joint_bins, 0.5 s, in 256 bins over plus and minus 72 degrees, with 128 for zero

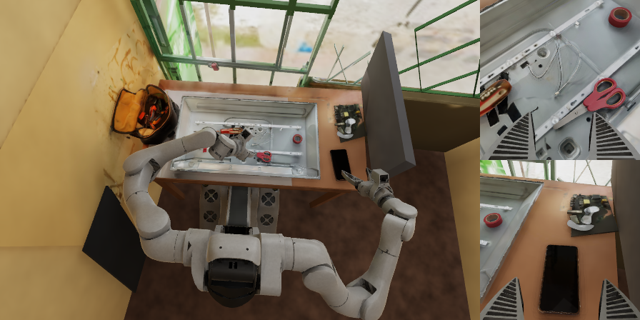R joints -127 -34 60 -125 23 -58 50, 372 -539 135, 69 12 -71, 17 -99 0, 107. L joints 29 40 67 -116 -120 59 63, 474 -24 91, 35 -29 -89, -65 -76 -1, 79. Camera 17 -11 1236, 33 2 -95, 6 -100 0

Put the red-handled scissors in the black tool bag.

128 128 128 128 128 128 128 230 58 96 211 122 86 36 127 191
